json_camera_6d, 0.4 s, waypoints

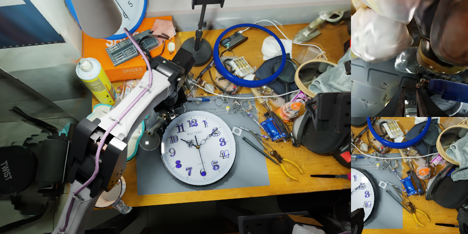R 318 -26 475, -4 -22 97, 100 -6 3, 90. L -23 -33 783, -1 28 96, 94 -32 10, 11. Camera 760, 0 -28 -96
{"right": {"position": [0.318, -0.026, 0.475], "rotation": [-0.052, -0.973, -0.223, 0.998, -0.060, 0.030], "gripper": 0.090}, "left": {"position": [-0.023, -0.033, 0.783], "rotation": [-0.335, -0.905, 0.264, 0.942, -0.318, 0.105], "gripper": 0.011}}

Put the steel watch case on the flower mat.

{"right": {"position": [0.318, -0.026, 0.475], "rotation": [-0.052, -0.973, -0.223, 0.998, -0.060, 0.030], "gripper": 0.090}, "left": {"position": [-0.024, -0.032, 0.784], "rotation": [-0.333, -0.905, 0.263, 0.943, -0.317, 0.104], "gripper": 0.026}}
